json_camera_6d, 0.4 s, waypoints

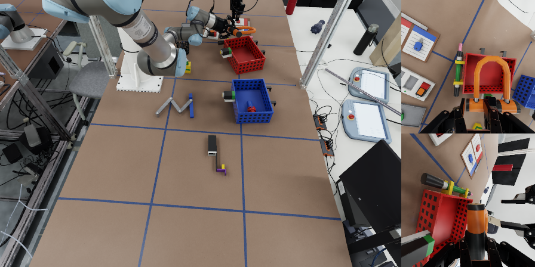R 211 -626 1457, 84 10 53, 39 -80 -46, 35. L 214 -711 1462, -5 76 65, 37 62 -69, 46. Camera 1014, 1 -58 -82
{"right": {"position": [0.211, -0.626, 1.457], "rotation": [-0.379, -0.596, 0.708, 0.386, -0.797, -0.465], "gripper": 0.035}, "left": {"position": [0.214, -0.711, 1.462], "rotation": [0.926, -0.205, 0.318, 0.374, 0.616, -0.693], "gripper": 0.046}}

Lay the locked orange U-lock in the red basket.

{"right": {"position": [0.211, -0.625, 1.457], "rotation": [-0.378, -0.597, 0.708, 0.387, -0.796, -0.465], "gripper": 0.000}, "left": {"position": [0.218, -0.663, 1.492], "rotation": [0.929, -0.199, 0.312, 0.367, 0.610, -0.702], "gripper": 0.040}}
